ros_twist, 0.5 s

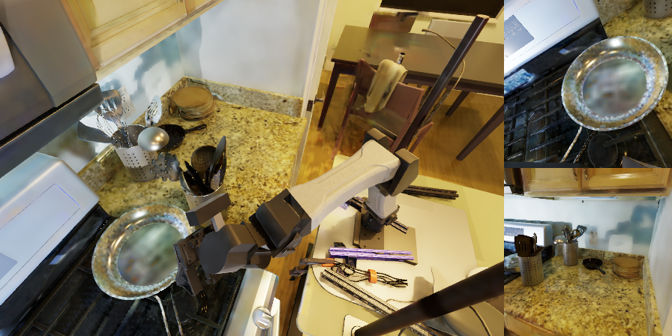R 416 364 180, 83 5 -55, -24 -86 -44, 74. Camera 242 491 704, 22 -63 -75, -94 -33 0

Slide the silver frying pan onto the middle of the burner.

twist: {linear: {x: 0.015, y: 0.066, z: -0.045}, angular: {x: 0.04, y: -0.02, z: -0.03}}
gripper: {position: 0.074}
